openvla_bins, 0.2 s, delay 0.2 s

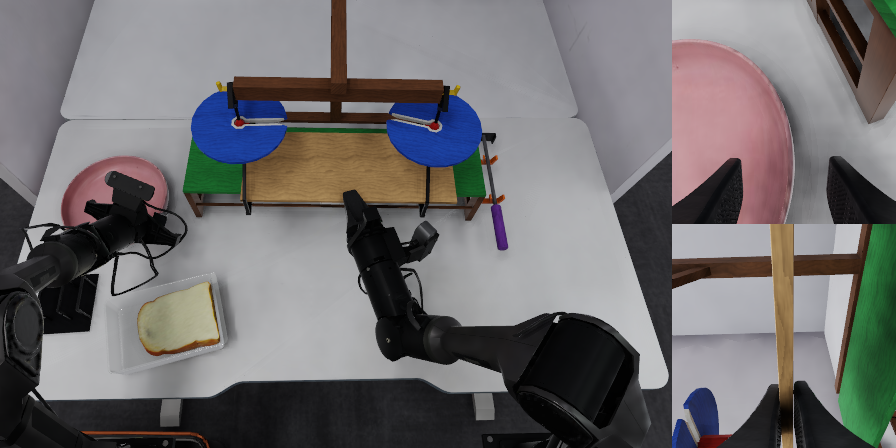R 26 -38 737, -31 -85 42, -2 45 89, 6. L -345 -20 876, 5 -25 97, 92 38 5, 42. Camera 849, 2 -45 -89

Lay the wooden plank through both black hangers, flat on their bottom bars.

127 128 129 128 128 128 0 128 128 128 128 128 128 108
